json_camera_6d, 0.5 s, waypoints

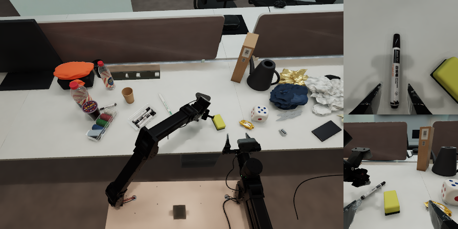R 312 103 886, -7 -84 54, 100 -8 2, 88. L 167 -18 1074, 31 -9 95, 90 35 -26, 31. Camera 969, -2 -54 -84
{"right": {"position": [0.312, 0.103, 0.886], "rotation": [-0.025, -0.539, -0.842, 0.997, -0.076, 0.019], "gripper": 0.088}, "left": {"position": [0.167, -0.018, 1.074], "rotation": [0.307, -0.932, -0.191, 0.901, 0.350, -0.257], "gripper": 0.031}}

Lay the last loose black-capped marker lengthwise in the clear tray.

{"right": {"position": [0.312, 0.103, 0.886], "rotation": [-0.025, -0.539, -0.842, 0.997, -0.077, 0.019], "gripper": 0.088}, "left": {"position": [0.180, -0.013, 1.135], "rotation": [0.321, -0.931, -0.175, 0.899, 0.358, -0.253], "gripper": 0.030}}
